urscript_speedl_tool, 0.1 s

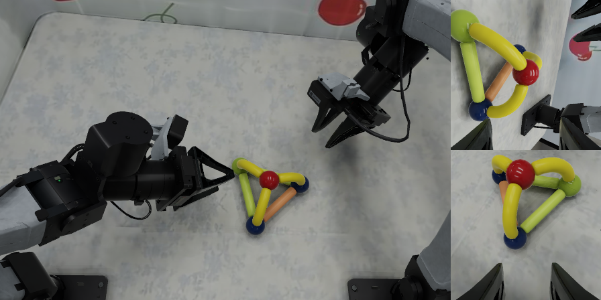R 170 557 279, -54 71 -44, -48 17 86, 36. L -15 547 192, 84 52 18, 50 -86 11, 49. Camera 678, 0 91 41, 100 1 0

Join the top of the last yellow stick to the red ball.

halt
